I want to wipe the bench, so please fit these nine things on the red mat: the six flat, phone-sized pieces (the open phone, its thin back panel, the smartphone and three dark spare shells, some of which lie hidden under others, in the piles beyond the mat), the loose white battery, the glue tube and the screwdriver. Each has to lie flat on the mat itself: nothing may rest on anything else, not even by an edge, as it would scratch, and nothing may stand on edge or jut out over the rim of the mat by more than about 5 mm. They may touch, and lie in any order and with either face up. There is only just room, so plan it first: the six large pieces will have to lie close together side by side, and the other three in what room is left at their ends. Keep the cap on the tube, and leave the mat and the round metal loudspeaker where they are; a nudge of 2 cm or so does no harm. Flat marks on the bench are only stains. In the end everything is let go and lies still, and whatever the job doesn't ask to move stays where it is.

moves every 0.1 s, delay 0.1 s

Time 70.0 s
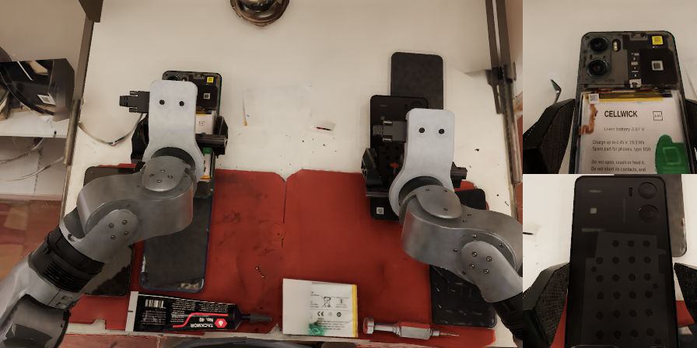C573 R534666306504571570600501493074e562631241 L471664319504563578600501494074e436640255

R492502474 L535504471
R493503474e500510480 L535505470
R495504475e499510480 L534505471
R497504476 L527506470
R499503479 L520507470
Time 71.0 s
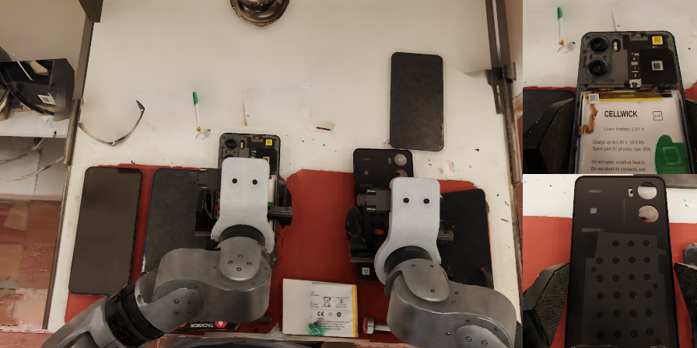C573 R529667289501570571600503496074e563634228 L488666298504564577600501494074e448649247

R501505489 L503502487
R501505490 L505502487
R500505490 L506503487
R500505491 L506504487e509507483
R500505491 L506504487e511507481
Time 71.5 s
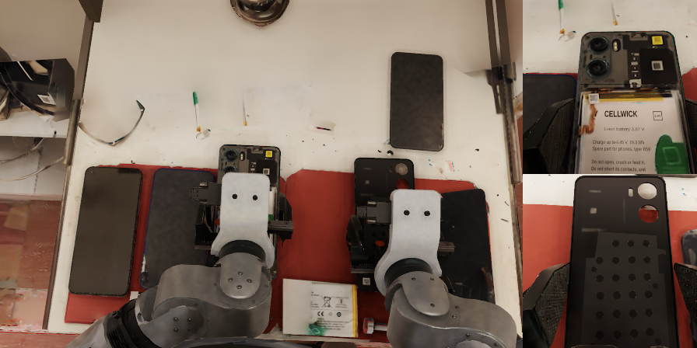C573 R529667287502570572600502495074e563634225 L488667295503563578600502495074e449651243

R500506491 L505503488
R500505492 L503502492
R500505493 L506502492
R500505494 L506503493
R500505494 L507503492499503499490
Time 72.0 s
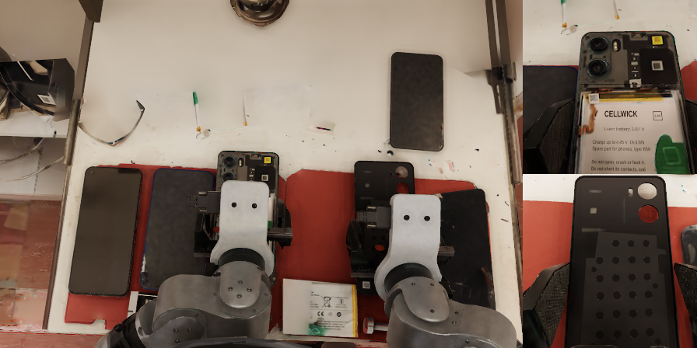C573 R529667286502570572600502495074e563634224 L487667294503563578600502495074e450652239

R500505494 L507503492499503499490
R499504496 L506503492499503499490
R500503497 L505502495
R500501499 L503501497
R500501499 L502501498
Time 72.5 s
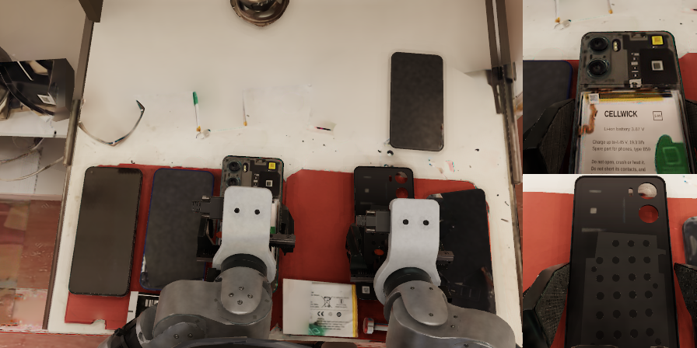C573 R529669285502571571600502495074e563634224 L489667292505563578600501493074e450652238

hold
hold
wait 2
R502498499 L500503500
R505496498 L499506499500499500490
R505498497 L499508498
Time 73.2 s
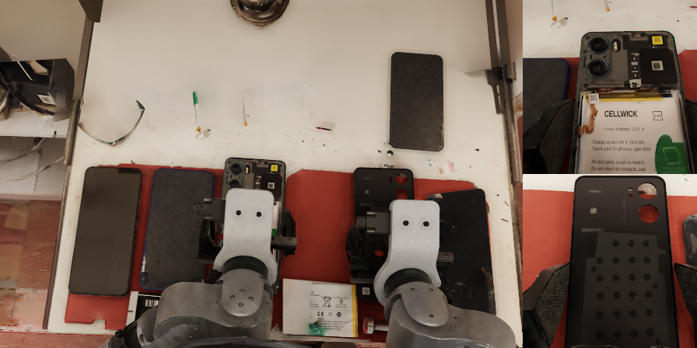C573 R529669284502571570600502495074e564634223 L489668292506563577600501492074e451653238

R502502496 L498509497e505503488
R500503498 L499506498e507503489
R500503498 L498503499
R500504497 L497501501
R501504496 L499502499
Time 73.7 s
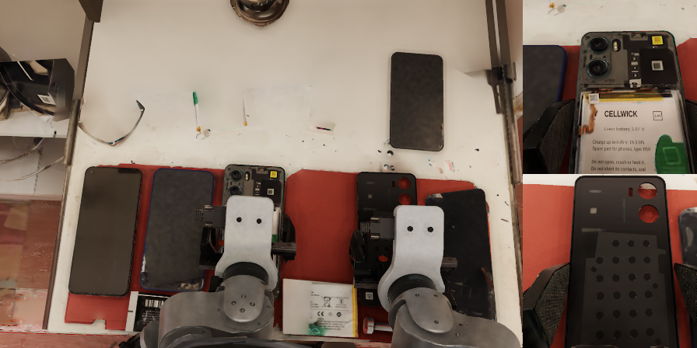C573 R530670283502571570600502495074e564633221 L489670290505563577600501493074e452654233

R500503497 L499502498e505501492
R500503497 L500502498e507502491
R500503498 L499502499
R500502498 L498501501
hold
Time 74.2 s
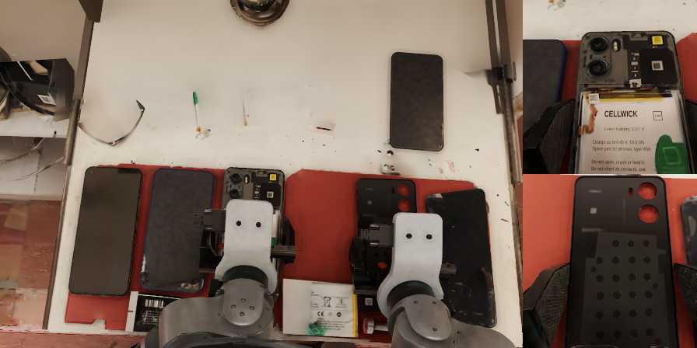C573 R530671282502571570600502495074e564633219 L489671290505563577600501493074e453654231

hold
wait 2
L499500499
L499500498
L499500498
R500499500 L500500498
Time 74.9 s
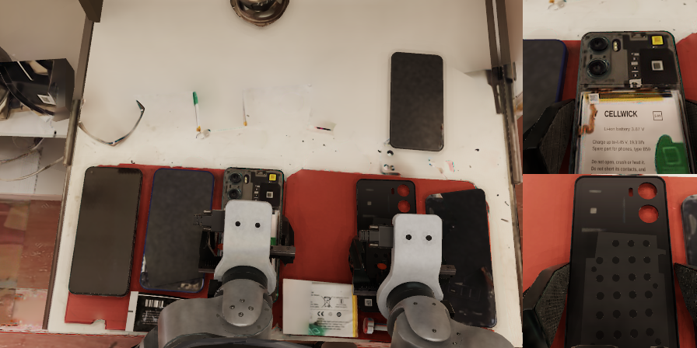C573 R530671281502571570600502495074e564634219 L489671290505563577600501493074e453654231

Le505501495
Le505501495
R500500500500499500514 L500500500500500500514
R501500500500499500505 L499499501500500501508
L500499500500500500507
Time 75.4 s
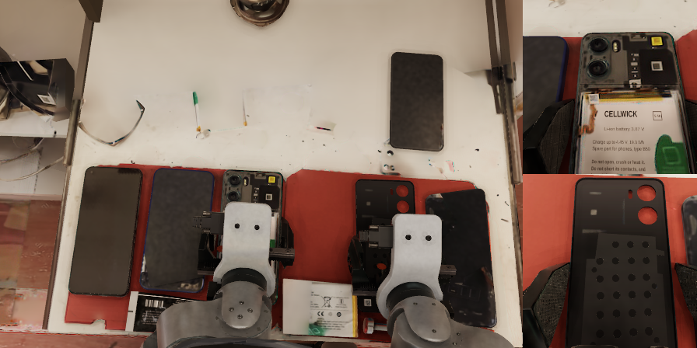C573 R530671281502571571600502495077e564633219 L489671289505563577600501493078e454654229

hold
hold
hold
R500497501 L500498500
R500494502 L500494501
R499491503 L501491502
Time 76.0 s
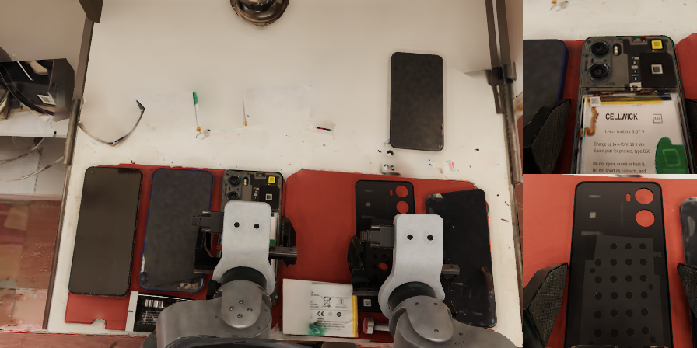C573 R530670282501571571600502496079e564633220 L488670290504563578600501493081e455654230

R499490503 L501490503
R500491505 L501490506
R500491507 L501491509e513499507
R501491516 L499489521e516497516
R501494512e499500514 L497493517e508498515
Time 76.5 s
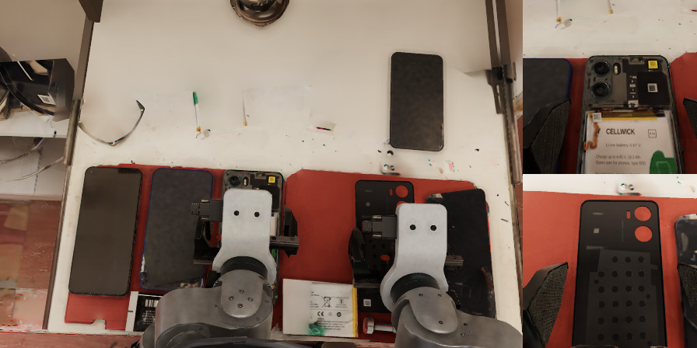C573 R530666284501570571600503496079e565632222 L489666292505563578600500493081e458654233

R503495517 L494493524
R502498511e499500511 L498498514e500497515
R502498509 L498498511
R504499514500502499500 L486499507
R505496526 L474494512
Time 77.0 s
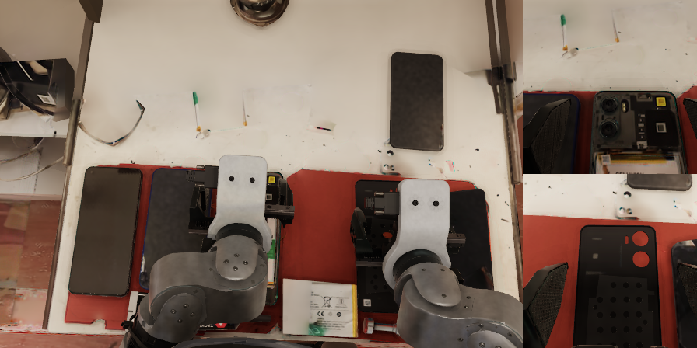C573 R531664290501570571600502496079e565632229 L486664300504563577600501494081e459652240

R507496533501502499500 L465492516
R510500534501502500500 L464490516
R511501537501502500500 L463491516
R513500540502502499500 L464491515
R514499541503503498500 L463492516e461487512
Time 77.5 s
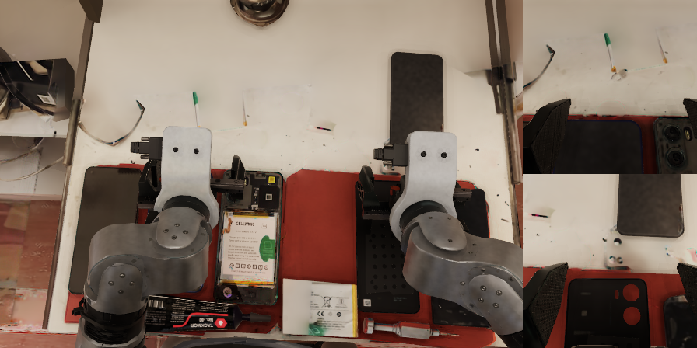C573 R534663303502569573600503494079e563631237 L472660307504563578600502494081e451651244

R515500540503503499500 L463491516e458484510
R514500540503503499500 L464490516499500497500
R515500541503503498500 L469484516500500495500
R514500539503503498500 L469478515500500496500e469476510
R514500535503502498500 L472477513e470475509
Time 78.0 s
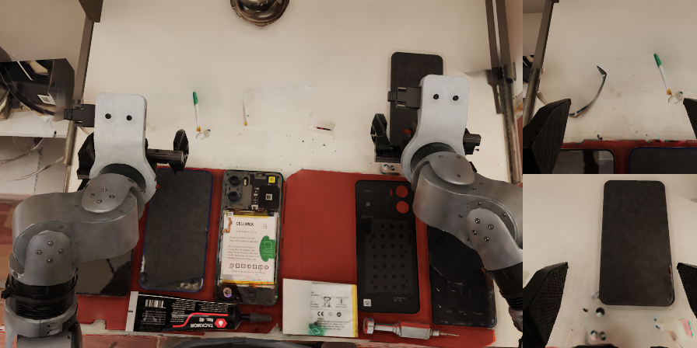C573 R539664321505566575600502491079e559629248 L455656314505564577600502492081e436644249

R511499525502502499500 L481483509
R508501519 L491484507500500497500
R505502515 L492481506
R504501514503501499500 L490479506
R503499512503501499500 L491482505e486483504
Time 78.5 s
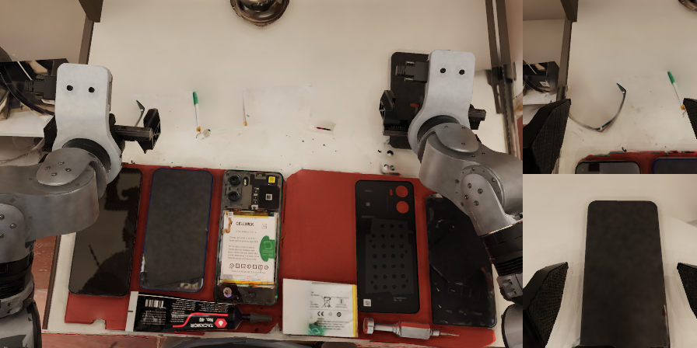C573 R543667328507566575599501490079e556629253 L451649317507564576600500491081e429637252

R502497511503501500500 L492485504e486483502
R501496511 L494487504
R501495510 L498489504501499497500
R501495509 L494488504501498498500
R501495509 L493488504
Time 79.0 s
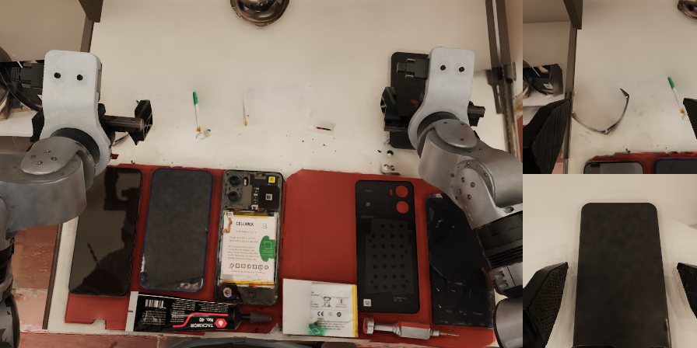C573 R543669330507566575599502489079e555629254 L449646317507565576600500491081e426632254

R500495509 L493487504
R500494509503500499500 L494488504
R500493508503500499500 L494490503e494491500
R500492507 L494492503e494493499
R499491506 L495493503
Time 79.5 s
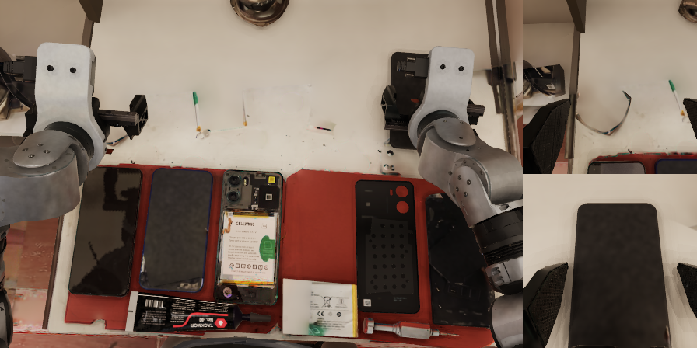C573 R544670331508565575599501489079e554629255 L448644318506565576600501492081e425631254

R499491506 L497493503
R499491506 L496493503
R500493505 L496493503
R500496503 L496494503
R500498501 L497495502
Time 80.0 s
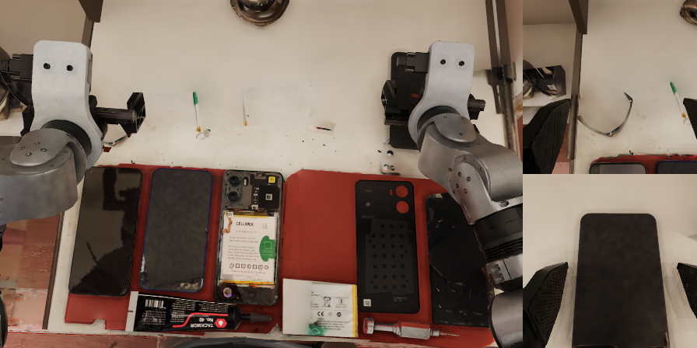C573 R544668332508564577599501489079e554628255 L448643318506564576600500492081e425630254

L498497501
hold
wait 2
R500502501
R500505501500499501500
R501507501
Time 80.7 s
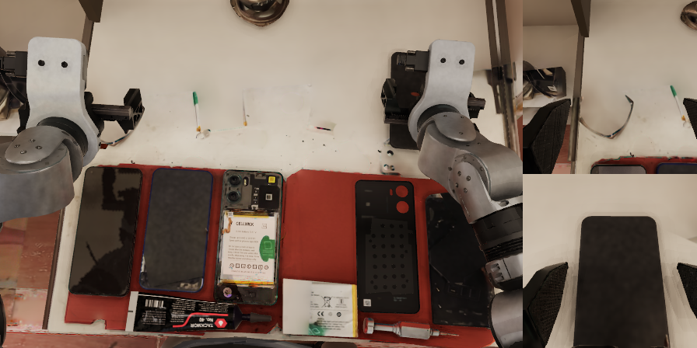C573 R543668332508563577599501489079e554628255 L447642319506564577600499493081e425629254

R501508501
R500509500
R501509500
R501507501
R501506500
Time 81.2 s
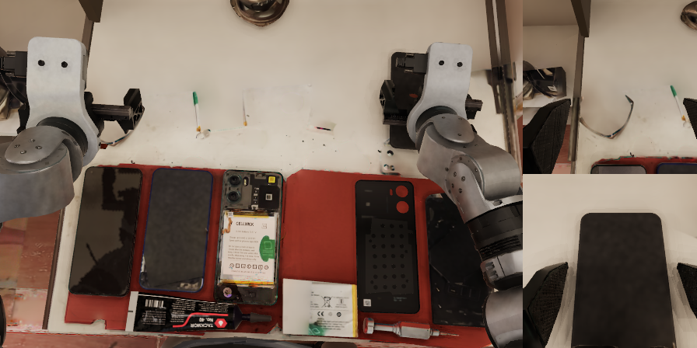C573 R543670333507563577599502490079e553629255 L447642319506564577600499493081e425629254

R501506500
R501506501
R501506500
R501504500
R500503499
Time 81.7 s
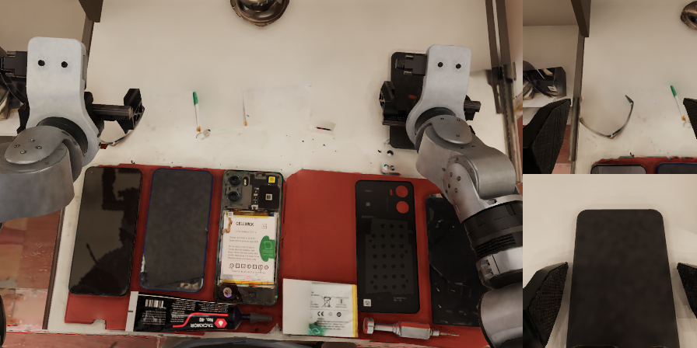C573 R544672334507563577599502489079e552630256 L447642319506564577600499493081e425629254

R500503499
R500503498
R500503498
R500503498
R500503498
R500502498
R500502498
R500502499
R500502499
R500502499
R500502499499500500481
R500502499499500500481
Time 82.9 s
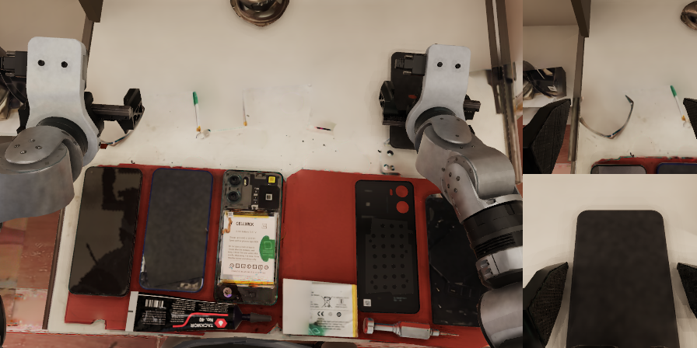C573 R543672334506563578599502490075e552630256 L447642319506564577600499493081e425629254

R501502499499501500489
R502502499500501500491
R501502499500501500491
R501501499500501500491
R501499499
R501496499
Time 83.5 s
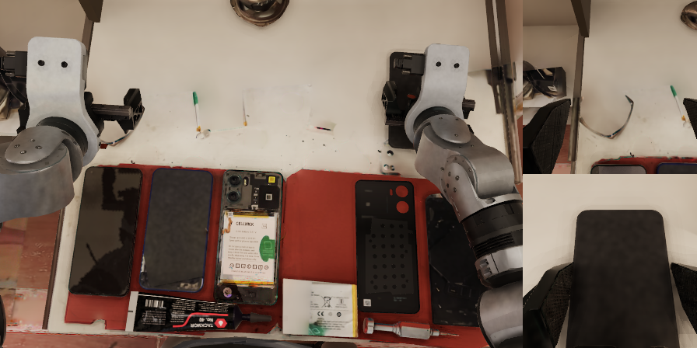C573 R543672334507563578599502490069e552629256 L447642319506564577600499493081e425629254

R501493499
R501489500
R500480501
R498471503
R497473505503499502490
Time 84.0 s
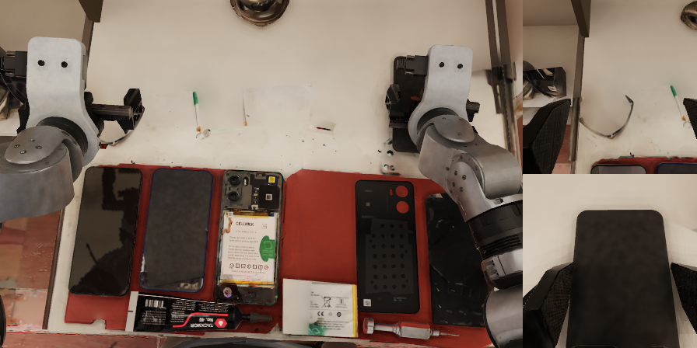C573 R545670331509566575599500489069e553629256 L447642319506564577600499493081e425629254

R495479507504499502490
R496486507504499502490
R497487507504500502490
R497486508505499502490
R497486508505500502490
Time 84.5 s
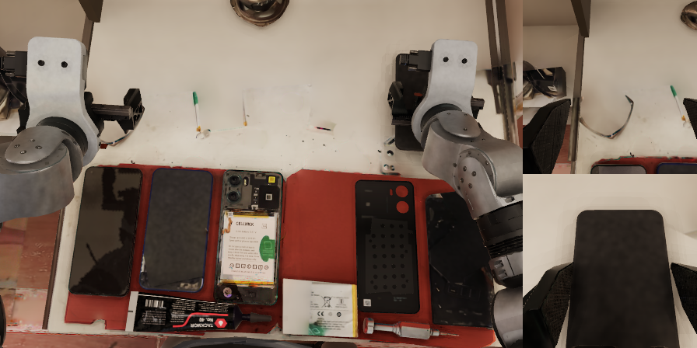C573 R544667332508566575599501489069e554627256 L447642319506564577600499493081e425629254

R497489506504500501490
R498493504
R499497502
hold
hold
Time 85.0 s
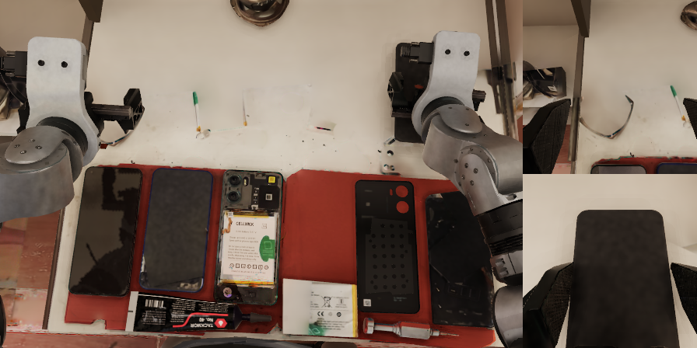C573 R544665333507563577599502489069e554627255 L447642319506564577600499493081e425629254

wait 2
R490500489
R479500479
R472500474
R470499472
R470500471
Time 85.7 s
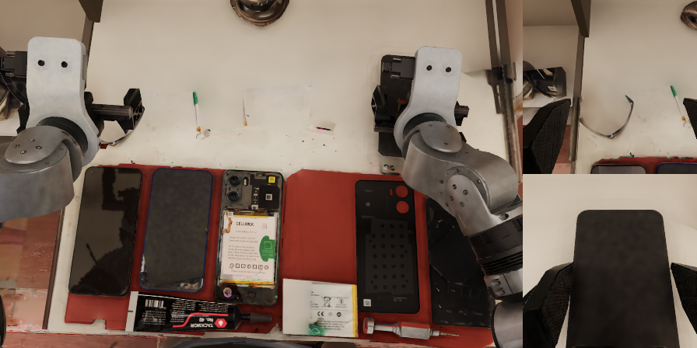C573 R536665326508563577599501489069e554631252 L447642319506564577600499493081e425629254

R471500472
R471500472
R471500471
R471502472
R470503472
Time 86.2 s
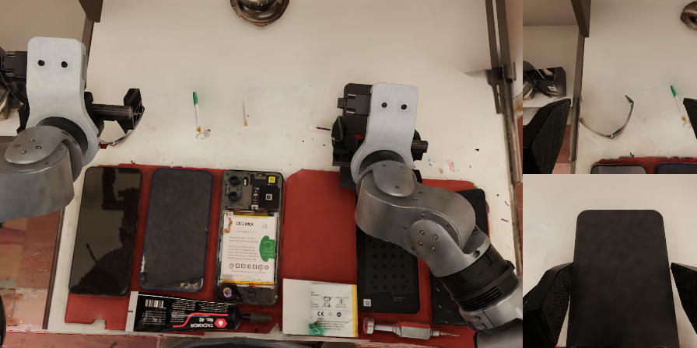C573 R524664317507563578599502489069e552637248 L447642319506564577600499493081e425629254

R470504471
R471505472e480519489
R479505472e484518485
R486506473
R493505476
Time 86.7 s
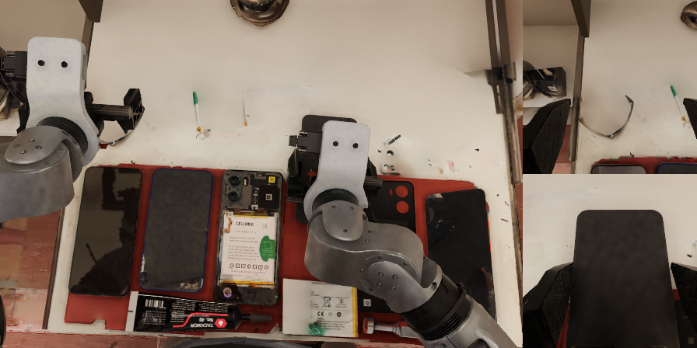C573 R512665305507563577599503488069e545643244 L447642319506564577600499493081e425629254

R492505481
R494504483
R495505484
R496505484
R497505486
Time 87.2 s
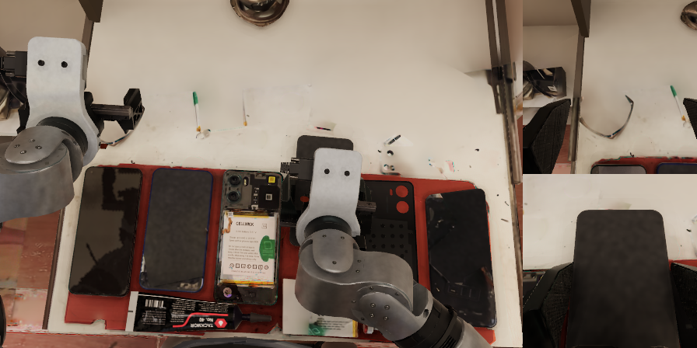C573 R511665300508562578599502489069e544646240 L447642319506564577600499493081e425629254

R497504488e494507487
R497505489e493507487
R498504489
R499504490
R497504490
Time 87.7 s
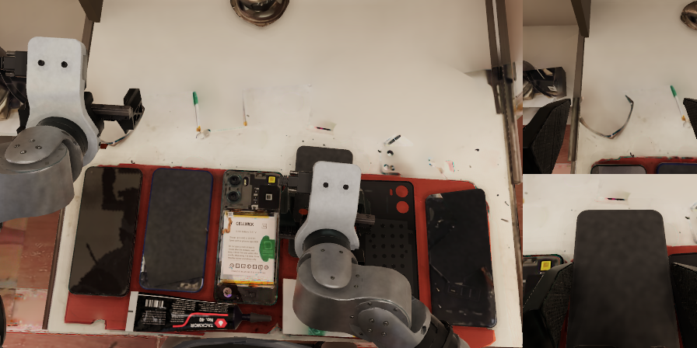C573 R510666297508562578599502488069e543647237 L447642319506564577600499493081e425629254

R496504491
R496504493
R497504494
R497504494
R497504494
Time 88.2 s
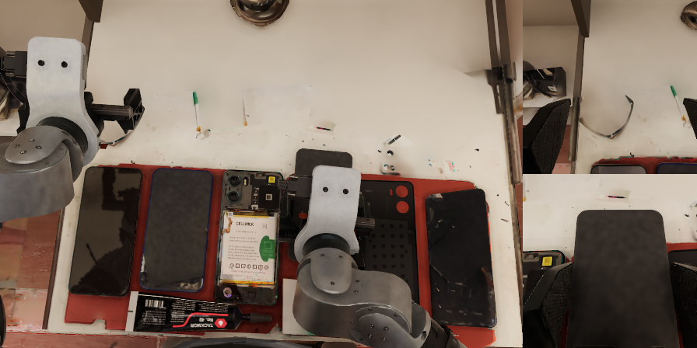C573 R510666296508562578599502489069e543648236 L447642319506564577600499493081e425629254

R498503495
R499502497
R499501498
hold
hold
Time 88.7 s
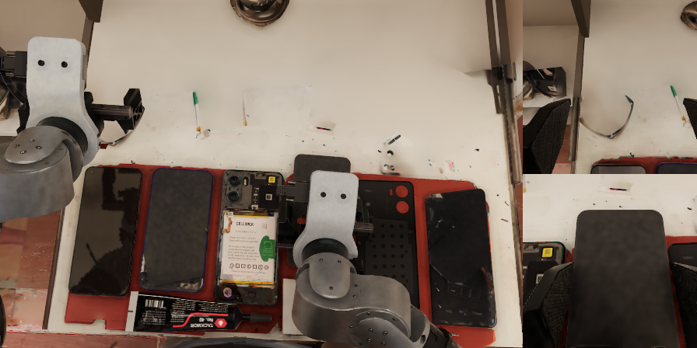C573 R510667295507563577599501490069e543648235 L447642319506564577600499493081e425629254

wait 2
R500504498
R501507497
R501507497500501500490
R500505497
R500505497
R500505497e495504490
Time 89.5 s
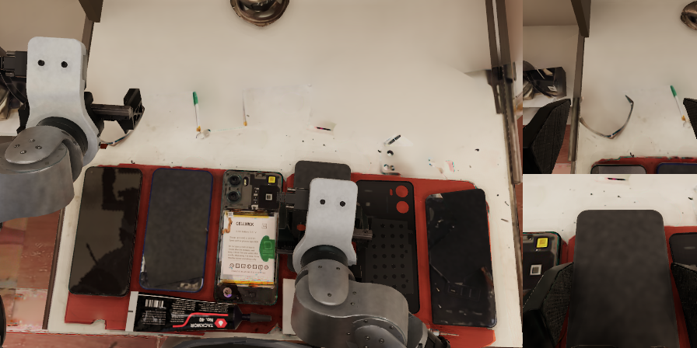C573 R510669293508563577599501489069e543649233 L447642319506564577600499493081e425629254

R500505497e494504489
R501504498
R501501500
R500501499
hold
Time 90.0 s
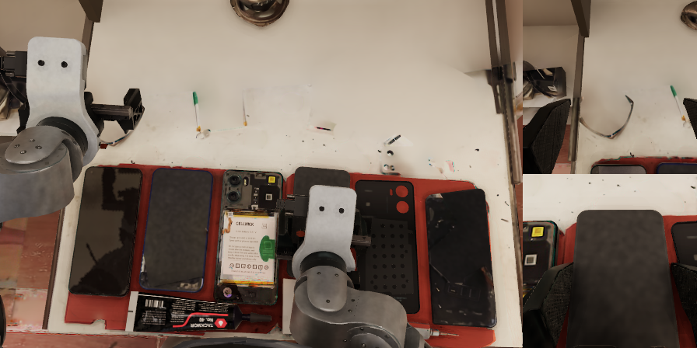C573 R510671292509563577599501488069e542650230 L447642319506564577600499493081e425629254

hold
hold
hold
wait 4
R500500500500500500514
R500500500500500500508
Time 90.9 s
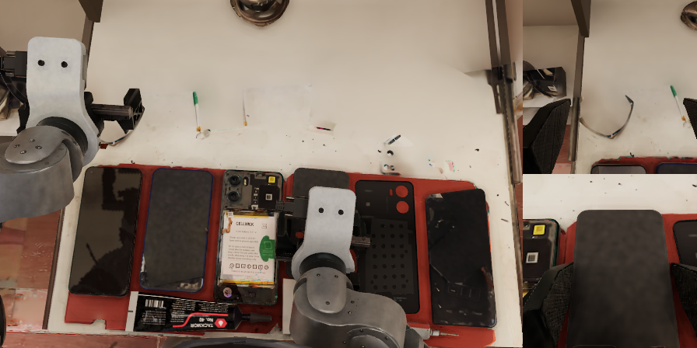C573 R510671292508563577599501489071e542650230 L447642319506564577600499493081e425629254

R500500500500500500505
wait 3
R500497501
R500493502
R500490503
R500489504
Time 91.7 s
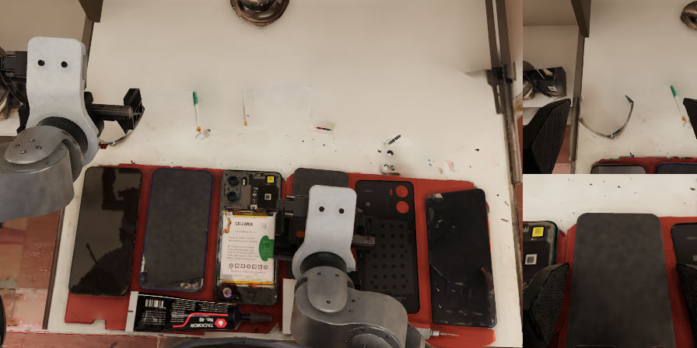C573 R510670292508563577599501489077e541650230 L447642319506564577600499493081e425629254

R500489507
R500490510e489502506
R503488521500500500505e488500515
R507487532500500500505
R508492526
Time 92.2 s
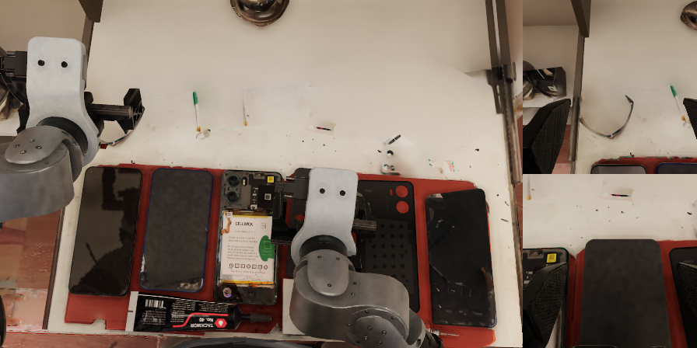C573 R510664297508562578599502489080e539650234 L447642319506564577600499493081e425629254

R518496516
R531497511
R538493513499499499500
R537491513e522490502
R537491514500498501500e521489501
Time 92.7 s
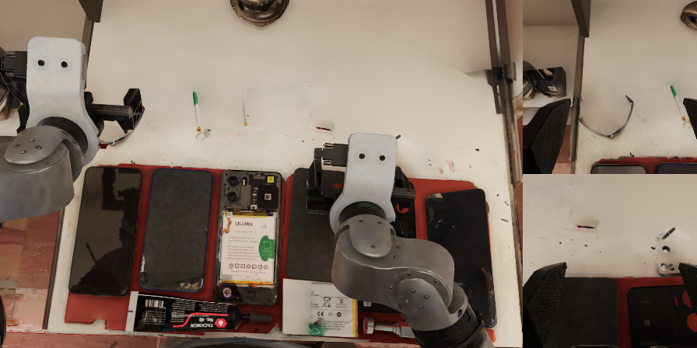C573 R521662304508563577599500490081e545646239 L447642319506564577600499493081e425629254

R539491514
R542492513
R541492513500499501500
R541491513
R543481514
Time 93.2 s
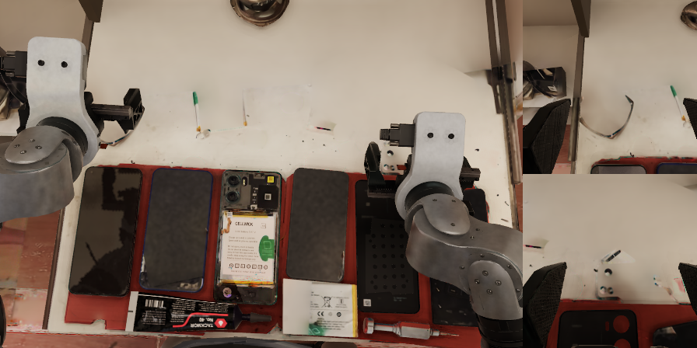C573 R538659308504563577600500495081e556638239 L447642319506564577600499493081e425629254

R545472516500501501500
R537458515
R528451513
R515465507
R510483503
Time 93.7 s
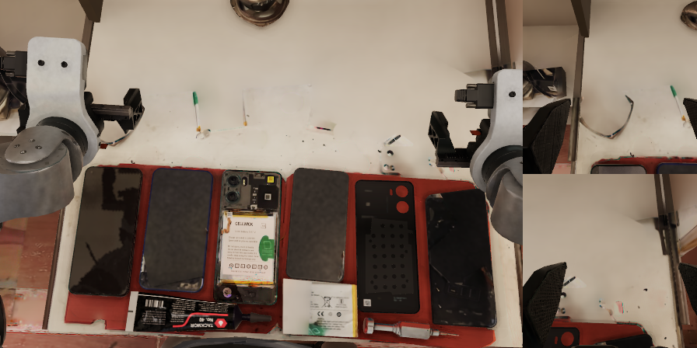C573 R551646313504564577600500495081e563629242 L447642319506564577600499493081e425629254

R504495501
R505494502
R504493502
R504493502
R503494502
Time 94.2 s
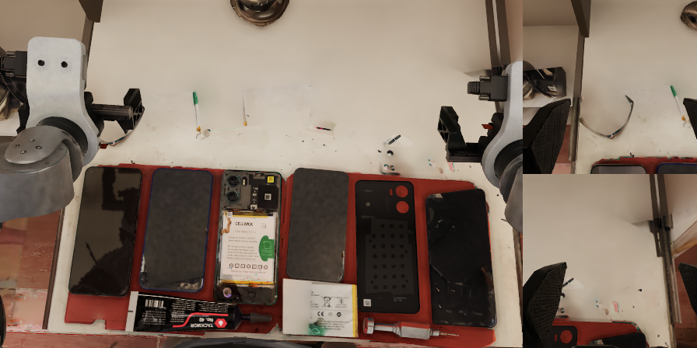C573 R552645313504564577600501495081e564627243 L447642319506564577600499493081e425629254

R502496502
R502498501
hold
hold
hold
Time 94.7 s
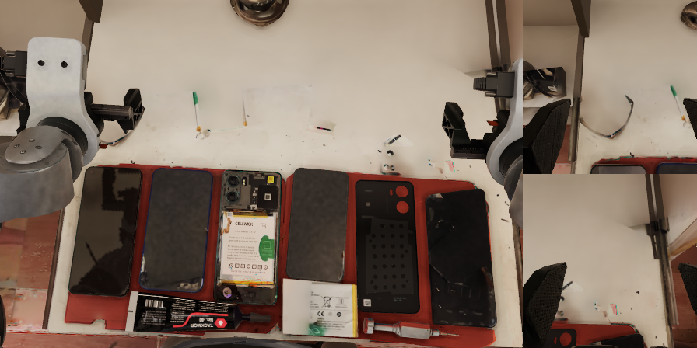C573 R553644313504564577600501494081e564627243 L447642319506564577600499493081e425629254

hold
hold
hold
hold
hold
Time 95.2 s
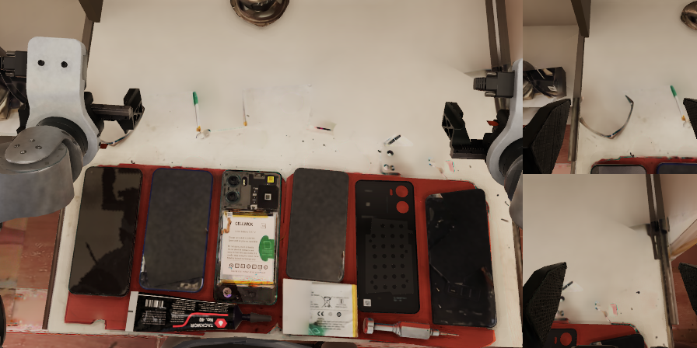C573 R553643313504563577600501494081e564627243 L447642319506564577600499493081e425629254

hold
hold
hold
hold
hold
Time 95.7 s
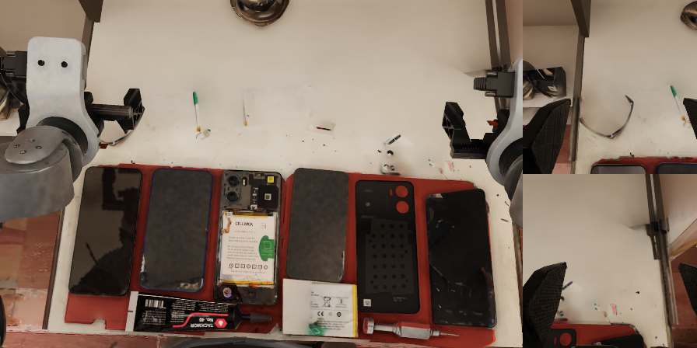C573 R553643313504563577600501494081e564627243 L447642319506564577600499493081e425629254

done
